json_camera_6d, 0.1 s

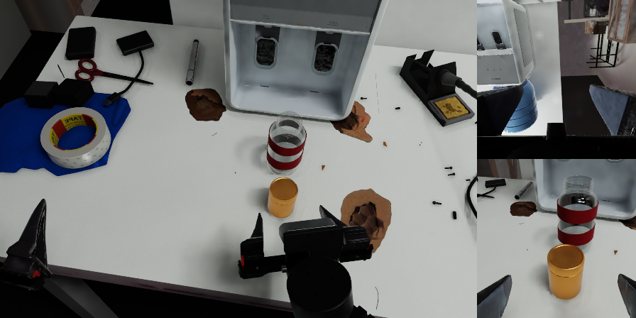R 76 84 581, -12 -60 79, 99 -10 8, 87. L -269 48 467, 21 -80 56, -97 -21 7, 88. Camera 611, 0 -57 -82
{"right": {"position": [0.076, 0.084, 0.581], "rotation": [-0.034, -0.795, -0.605, 0.992, -0.102, 0.078], "gripper": 0.087}, "left": {"position": [-0.269, 0.048, 0.467], "rotation": [-0.060, 0.563, 0.824, -0.975, -0.211, 0.073], "gripper": 0.088}}

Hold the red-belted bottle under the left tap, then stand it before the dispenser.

{"right": {"position": [0.080, 0.096, 0.590], "rotation": [-0.039, -0.803, -0.594, 0.993, -0.096, 0.064], "gripper": 0.088}, "left": {"position": [-0.269, 0.048, 0.467], "rotation": [-0.060, 0.563, 0.824, -0.975, -0.211, 0.073], "gripper": 0.088}}
